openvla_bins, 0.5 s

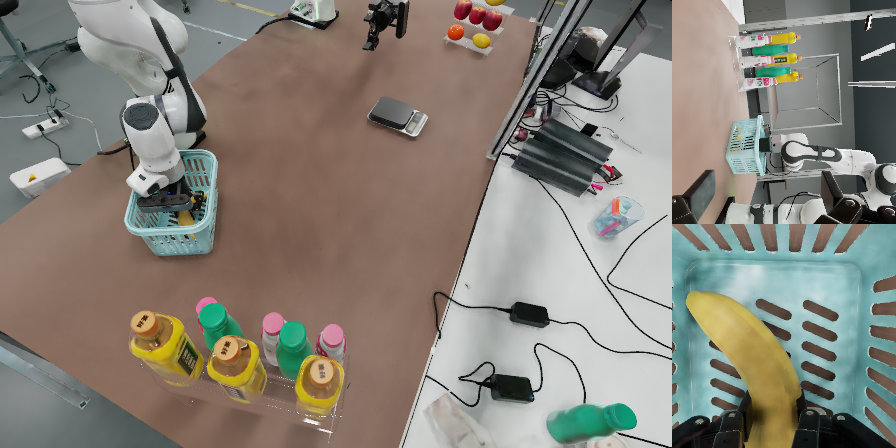R -432 -25 1037, -7 58 81, -99 8 -14, 36. L 99 -627 1198, -42 73 -55, -1 -61 -79, 87. Camera 881, 7 -58 -81

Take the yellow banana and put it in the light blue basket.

129 118 114 128 129 129 154 128 128 128 128 128 128 255
